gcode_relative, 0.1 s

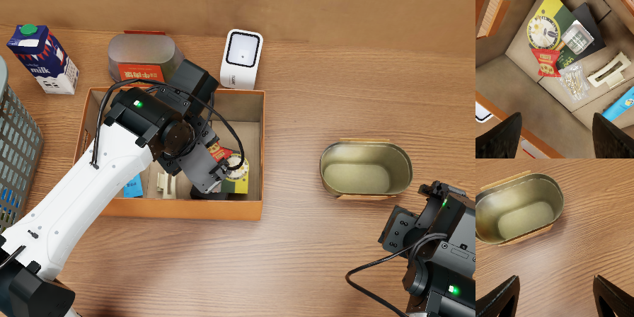R 234 -335 216, 54 -18 -82, -33 -94 -1, 60. L 350 58 218, 25 -10 -96, -66 71 -25, 54. Camera 64 -44 923, 36 2 -93, 6 -100 0

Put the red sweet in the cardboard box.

M2
